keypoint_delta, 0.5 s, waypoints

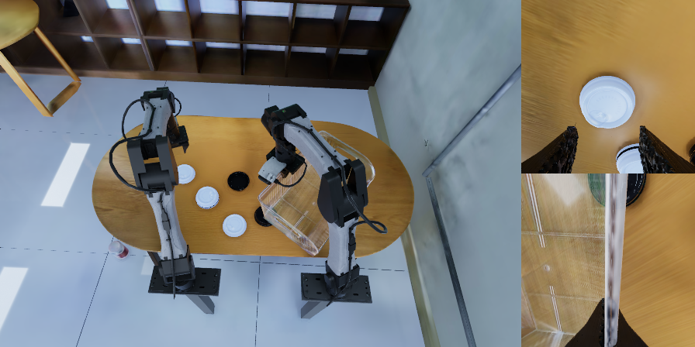R 99 800 505, 8 99 -6, -76 10 64, 3. L -278 852 627, 1 100 -1, 94 0 33, 49. Camera 956, 2 84 54, 100 -2 0

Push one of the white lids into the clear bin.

R432499441498500505501499494 L500499499496500500504500503
